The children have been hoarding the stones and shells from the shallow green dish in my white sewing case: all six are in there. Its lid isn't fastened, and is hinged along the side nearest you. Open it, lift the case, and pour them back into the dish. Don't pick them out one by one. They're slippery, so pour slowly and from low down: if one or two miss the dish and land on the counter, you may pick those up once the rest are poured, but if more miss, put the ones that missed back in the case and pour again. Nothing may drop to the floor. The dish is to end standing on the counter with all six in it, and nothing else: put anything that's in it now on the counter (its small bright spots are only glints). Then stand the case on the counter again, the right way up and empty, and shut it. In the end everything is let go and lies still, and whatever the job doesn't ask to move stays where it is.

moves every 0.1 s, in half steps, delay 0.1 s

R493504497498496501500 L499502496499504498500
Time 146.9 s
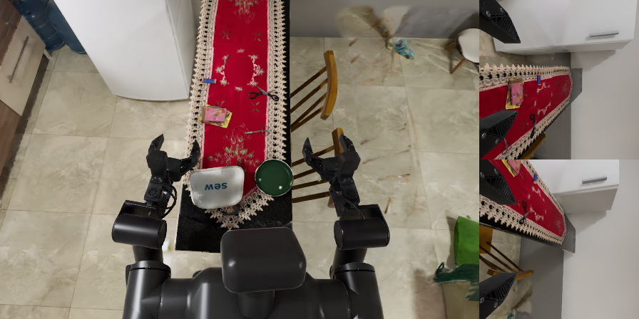C568 R567724365489525596599499511103e577754241 L453728365517528594598499483104e435755243

R488506494494492502500 L497506492495508496500
R476514487489482505491 L491514484488514494491
R467510484487474506492e541490523 L486512480487520492491e450488513
R467516482485472506486e549486527 L481512479487522489485e434482508
R477518485483474504490 L468518479484522492489
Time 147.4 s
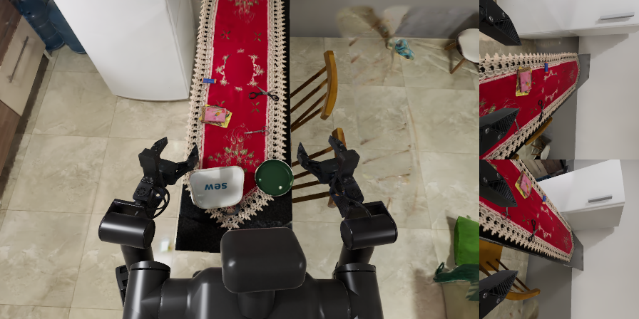C568 R558728361470534589595506530094e582753245 L454731360535535587594489467094e429754244

R468520483483472507486 L474520477484524492486
R464518484484470509490 L477514477486524490491
R464520484483470507487e550478526 L480518475483524490487
R464520481483470507491e557474525 L478520476483524490491e414456490
R471522484482472506487 L479518478483524490486e407446480
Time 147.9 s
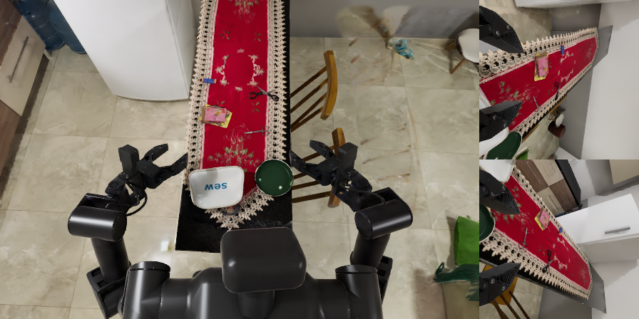C568 R547734356444543571582519553076e592749252 L452735353559540570581473448076e413747245

R466522483481470508490 L471528474480524492490
R460522482481470508487 L479526471481526491486
R460524482483470507491e561460520 L483526473481526491491
R456522480483468507487e567452521 L485528472481526491487e435436492
R467530482479470505490 L483526473481526491491e439434497
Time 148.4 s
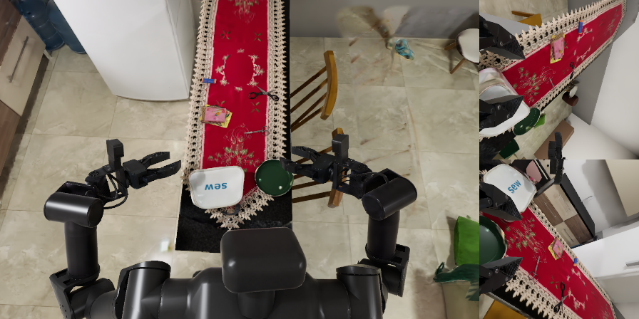C568 R536739350424547545563535570059e604741258 L448740347577542548563458435059e396734243

R461526479480468507486 L482530471481526491487
R459524480483468507490e540452535 L483528473481526491490
R459526480482470506487e535450539 L485526472481526491486
R461528479479470505491 L484522474483526493490
R459526480480468507486 L485522476483526490486
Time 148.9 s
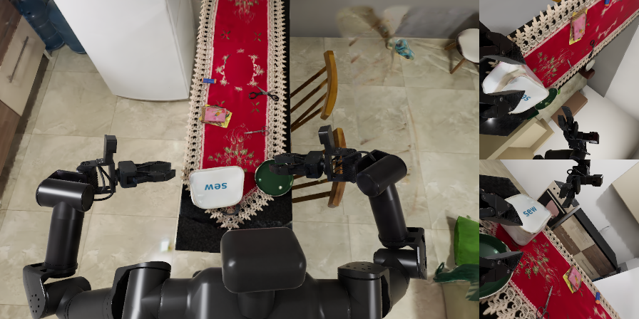C568 R525745344412546512538552577041e612731267 L445745338590539520541441430041e386721246

R462526485483468507490 L488522479483526490490
R480516492491482504493 L491514491489514495493
R486518498491484501485 L499512498492514496485
R483520497488478504486 L507516495490518493486
R483520500490482503490 L507518500491516494490
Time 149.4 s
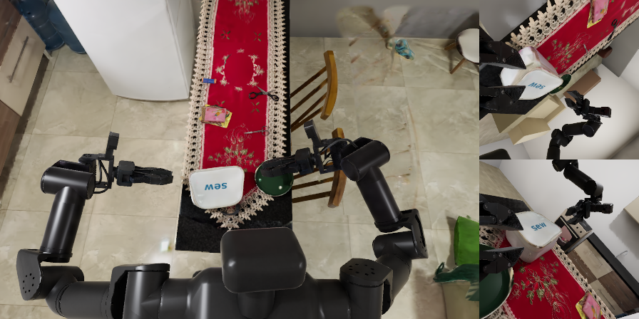C568 R519750341410541488518563576022e610726277 L444751334594534499524430432022e384716254

R486516500492486503486 L509510506494512495486
R490516500492486503488 L511510505494512495488
R491516501492486503492 L511510505497512495492
R491514501492488503500 L511508505497510495500
R494510502494492502500 L510506503497508495500
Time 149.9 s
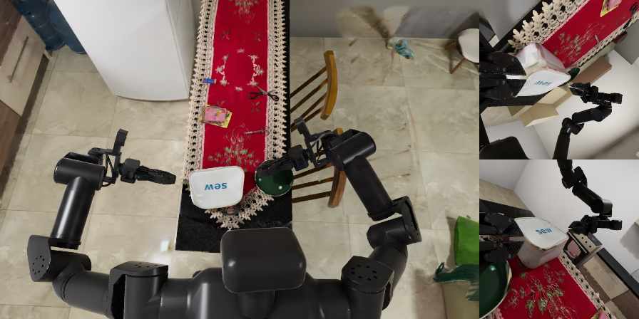C568 R516754340411537474507568573005e606724284 L446754334595529487514426434006e387717262

R494510502496492501495 L508506504495508496495e505492524
R494510502497490502495 L507508503495508496495e503490525
R493508500497494502500 L502504503
R497504502
hold
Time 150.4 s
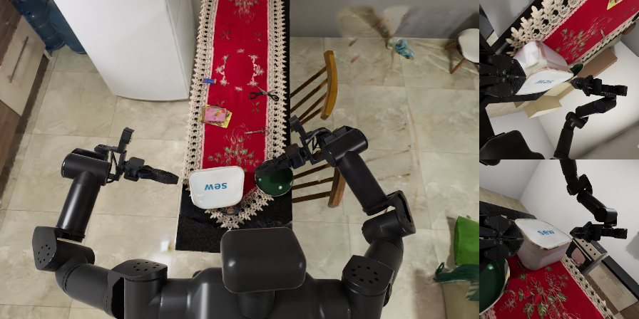C568 R515756340412534468502571571000e603723287 L447755334595527481509424436000e388717267

hold
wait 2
R489512495 L509512496
R477522492500498500500 L519522492500498500500
R462530488500496500500 L535528490
R455530488 L545528490499498498500
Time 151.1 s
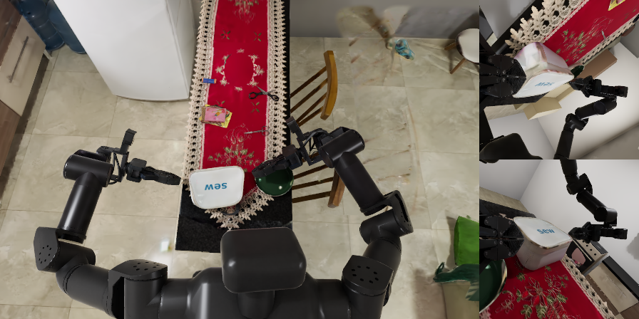C568 R511759340412535467501570571000e601724288 L450759334595527483510424436000e388718266

R463518489 L540516494
R474508494 L527506496e500500500
R488498496504500499500 L513494498506500501500e491490494
R488490494510498503500 L508490494511502502500
R490476485523496505500 L509478489523502501500
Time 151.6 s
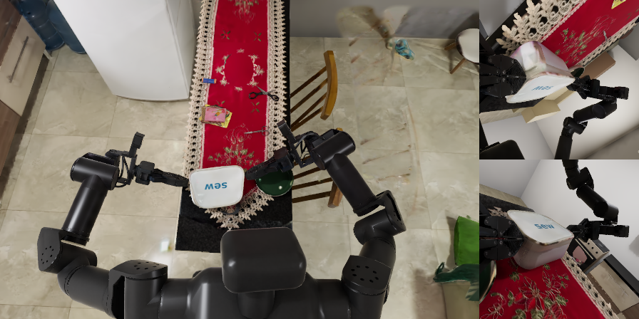C568 R507761339412537469502568573000e600726287 L455761334594529485512427433000e388718263

R491468484533498506500 L510468486532502500500
R492462479536496506500 L509466479537502501500
R491464474537496508500 L510468473537504501500
R492466471539496507500 L511470467536504502500
R494468470537498508500 L511472467536504502500
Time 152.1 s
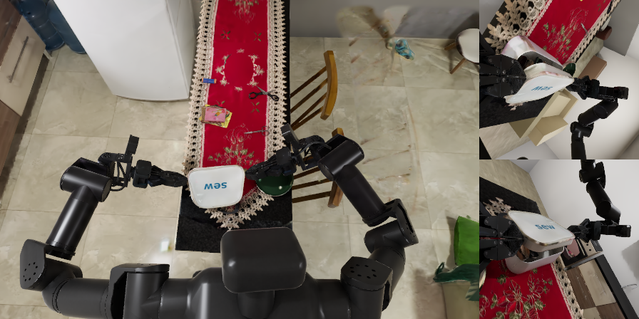C568 R507754337411543482500540592000e608727278 L455753332593536496514454413000e382713252

R494470467536496506500 L511476463533504501500
R493472466536496506500 L512478462533504501500
R493474463536496506500 L513482459534504503500
R494476460536498506500 L513482456534502503500
R495478459536498506500 L513484456534502500500
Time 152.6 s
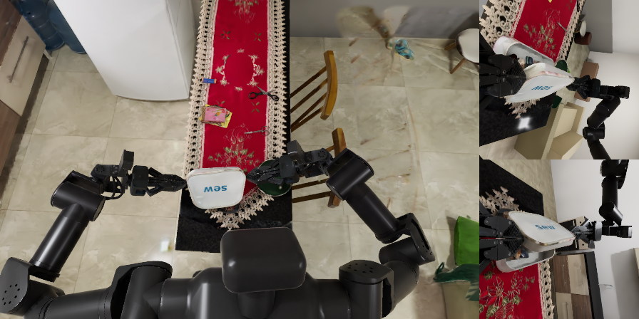C568 R507747332410544497500507600000e616727266 L456747327592539508515487402000e380708238

R494480457536496506500 L514484458534502500500
R496482456536496506500e522498441 L514484458534502500500
R495484455536496506500e522496441 L514484458534502500500
R495486452536496506500 L514486458536502499500
R495488452536496506500 L514488458537502501500
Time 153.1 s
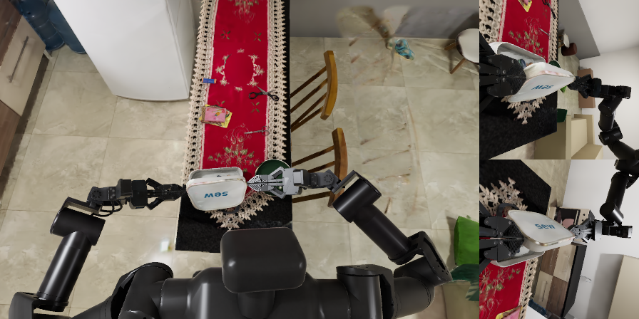C568 R508743325409539511499471596000e623724253 L457743319590537521514520403000e386716221

R495492452535496507500 L514490458536502502500
R495494452533496506500 L513492459536502502500
R496496449533496506500 L513494459537504501500
R496498449533496506500 L514496461537502501500
R496502449533496506500 L514498461537502501500
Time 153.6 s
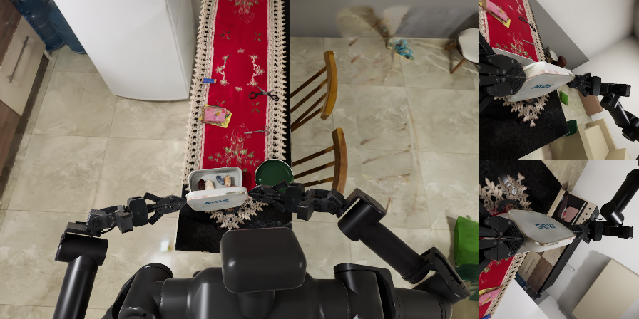C568 R509742318407530523500440580000e628719242 L457742311589532532512553416000e397724208

R496504449533496506500 L514500461537502501500
R496508449533496506500 L513502464536502502500
R497510451533496506500 L514504465537502501500
R498512452533496506500 L513506466537502501500
R496514453533496506500e491510460 L514508468537502501500
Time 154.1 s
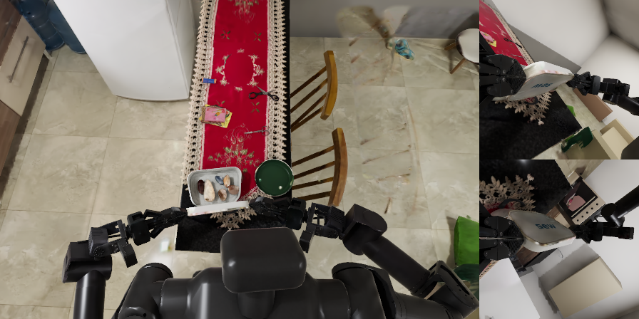C568 R509743309406518531502416555000e629716234 L458744302588523541509578438000e410731201

R496516456533498506500e487516460 L514510471539500499500
R497516458533498506500 L513510474539500499500
R511514463528496505500 L499508478533502501500
R519510472520496503500 L487504482526502501500
R521508485513500501500 L481504491517500500500
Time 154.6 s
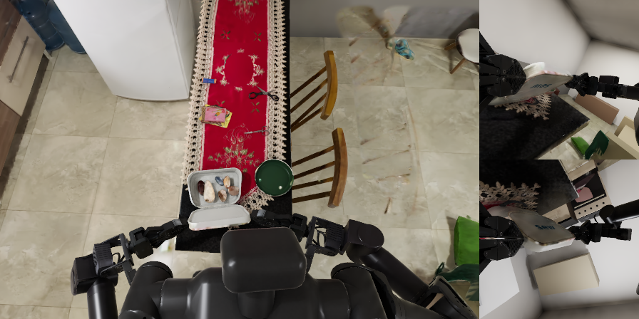C568 R511746301405505532505404529000e627717227 L458747295589512544506593464000e419738201

R522506497 L479502498507498500500
R519502499 L478498501
R518502502 L480498499
R516502501 L482500498
R516502501 L483498497
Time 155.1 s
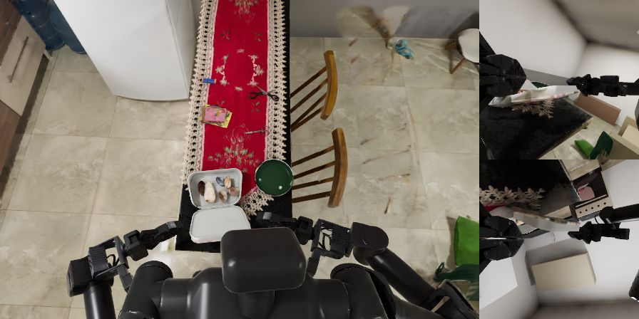C568 R516747301406504533505404526000e629714226 L454748295589510546507594467000e418738203

R516500501 L483498497
R514500502 L486500498
R508500501 L492500499
L496498501
hold
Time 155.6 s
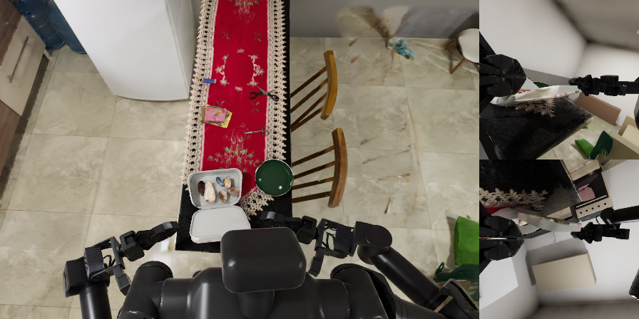C568 R518747301406505533505404526000e630713227 L452748294589510545506594467000e416737203

hold
R493500505498498497514 L497500500496500498514
R484502509494498492506 L496504498490500497507
R462502522490496483507 L495512493478500496516
R446500531487494475500 L496514491469502495511
R436492538488492472506 L497516485467504494524
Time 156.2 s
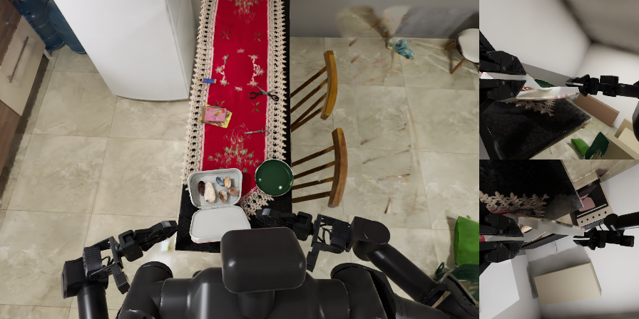C568 R512750305407520530491407535006e629716231 L450749294589513545510589455014e413734202

R435490539485494472506 L496520483465504495519
R454484525494496485500 L498514487476504497513
R453482524494494485507 L499512488478504496520
R444500532486494473506 L497516490469502495516
R453482526494496487500 L497512490476502497512
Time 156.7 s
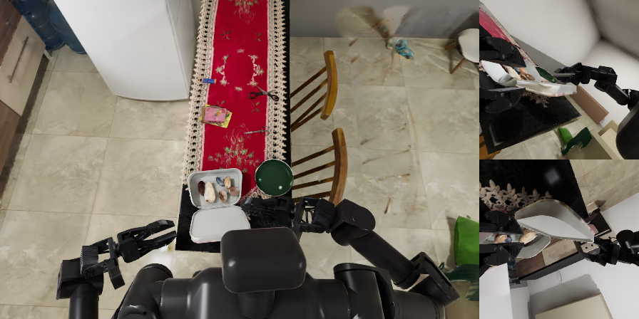C568 R500752313414546522468418547015e621727245 L449752292590519539513574434043e406726199

R450480526492496486507 L498512487476502497519
R446500531486494473506 L496516488469502495516
R451484525492494486505 L499512488478504496512
R455488530493496483507 L500512490479504498518
R448502534486496473506 L497514490472502495515
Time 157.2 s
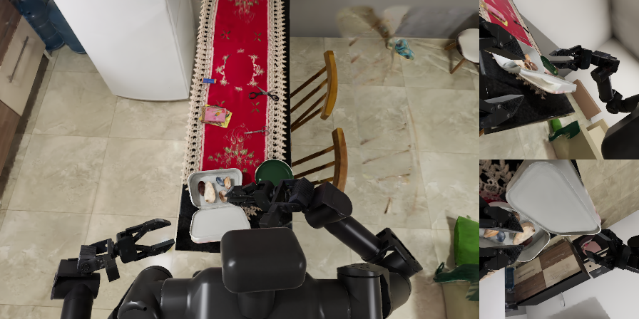C568 R490752319423562513453430554023e606737263 L448755291591524534514559421064e401720198

R453488526494494485500 L500510490480502497511
R454490528493494483507 L501506492489502498509
R448504534485496472506 L501504494489502498506
R453490526493496483500 L501504494492502499500
R454492528493494483500 L502502496
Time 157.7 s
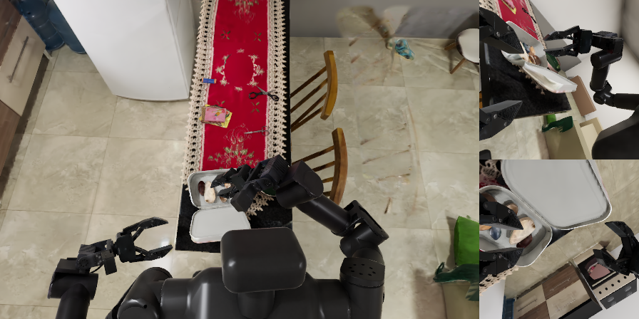C568 R478752326435576503439446558031e587736283 L447757289592526530515549414080e398716198

R450508533485494472500
R457498526492496481500
R459498525492496481500e454436570
R458508527485496476500e447422574
R460500533494496477500
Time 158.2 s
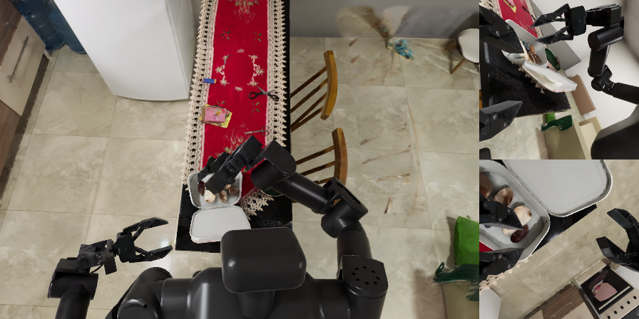C568 R468754332452587490428467561032e573726298 L447757289592526530514548414080e398716198

R469500525494498482500
R474504519492498486500e457442536
R474502516494498487500e466438534
R485502523498498487500
R485500513499498491500
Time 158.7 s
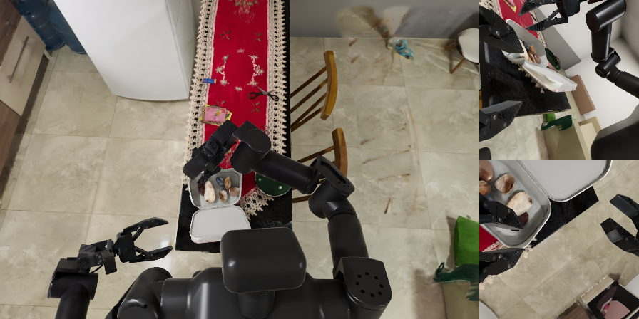C568 R461755337463592484424480561032e561713308 L447757289592526530514548414080e398716198

R489500508497498492500
R487500506497498492500e483454517
R486500508498498494500e484448519
R492500516501500492500
R491502509498500494500
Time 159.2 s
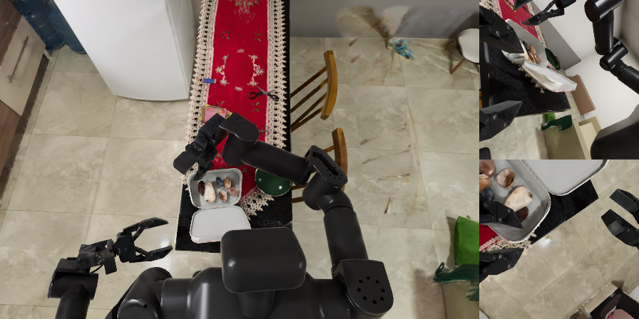C568 R458756338468593480422486561032e556704311 L447757289592526530514548414080e398716198

R499500508
R507500510505500497500
R501500502
hold
hold
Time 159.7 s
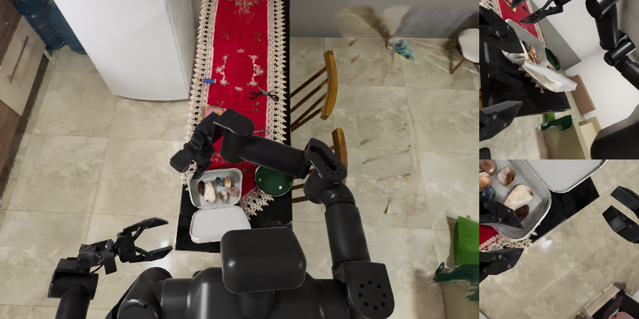C568 R458756339469593481422487561032e555698313 L447757289592526530514548414080e398716198

hold
R500508500502502499500
R498518501503504498500
R496536501503506498500
R493552500
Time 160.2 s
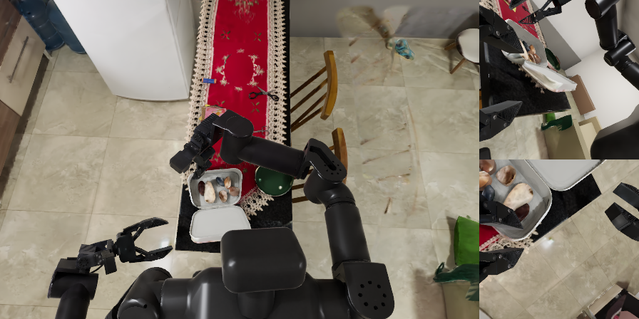C568 R458759340470594483424487563032e555698313 L447757289592526530514548414080e398716198

R493550497
R502538506
R502520506500500497495
R500510503500500497495
R498502501499500498470
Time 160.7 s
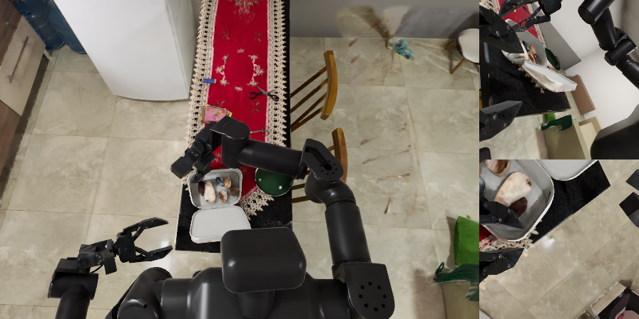C568 R457767340469594483424486564029e554697313 L447757289592526530514548414080e398716198

R498500501499500498472
R497500500499500498482
R497500500499500498492
R497500500499500498492
R497500500499500498492
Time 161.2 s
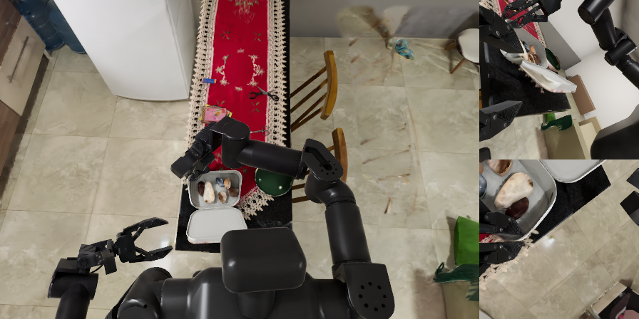C568 R457767340469594484425486564009e555697313 L447757289592526530514548414080e398716198

R497486500
R497472500
R504448509501502502492
R513430518501508504492
R531436537498518511492
R541452547499526516492
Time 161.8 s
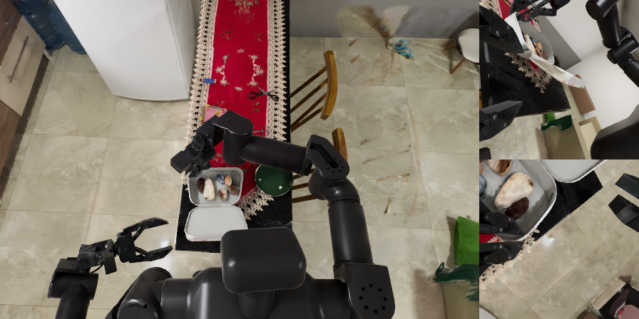C568 R459756343465592484429485569009e559694314 L447757289592526530514548414080e398716198

R534476537498520511492
R534480530498518511492
R539476538499524516492
R538480537499520513492
R538480532499520513492
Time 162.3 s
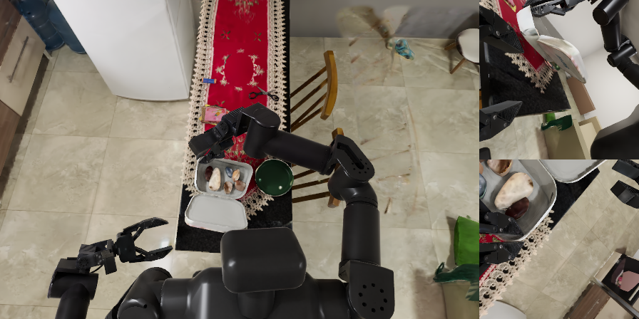C568 R469751353453588492446478581009e573695313 L447757289592526530514548414080e398716198

R543476536499526516492
R540482533501522512492
R539482531501520512492
R546476534502524516492
R542480531502522513492
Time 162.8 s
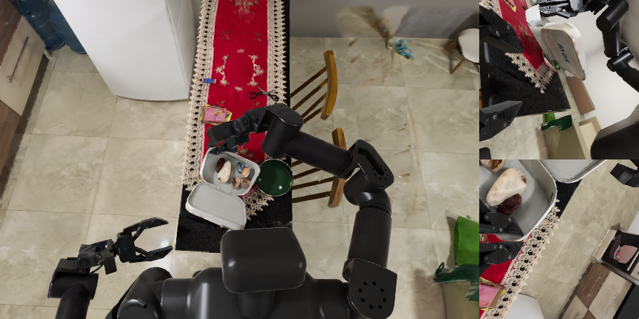C568 R479746362443582504467472590009e585697310 L447757289592526530514548414080e398716198

R541482527502520513492
R546478531503526515492
R544484528503522510492
R542482521504520512492
R550476528506526515492
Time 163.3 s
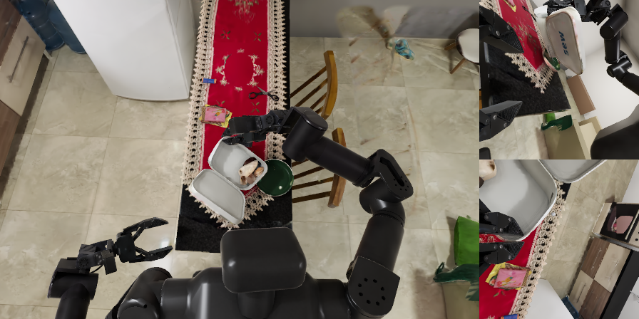C568 R489742368436575517487468594009e596701304 L447757289592526530514548414080e398716198

R543484523505520511492
R540482518505520511492
R552478525508526514492
R544484520507518510492
R542486514507520510492
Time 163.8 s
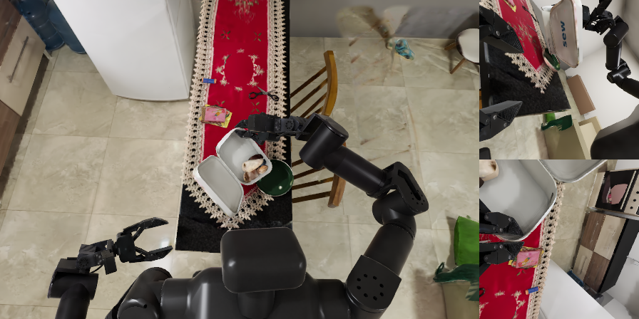C568 R501738375434567535510462592009e606705297 L447757289592526530514548414080e398716198

R550480518509528513492
R566476524510532515492
R564478518512532514492
R562480515514532512492
R560480512515532514492
